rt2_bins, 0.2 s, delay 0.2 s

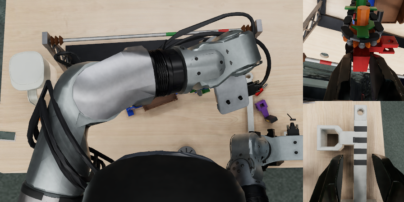R 144 -277 18, 0 -66 -75, -100 -2 1, 34. L 298 -74 231, 26 9 -96, -35 94 0, 20. Camera 109 20 821, 18 0 -98, 2 -100 0

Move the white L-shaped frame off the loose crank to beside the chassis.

0 129 128 129 127 128 129 255 128 128 128 128 128 128 255
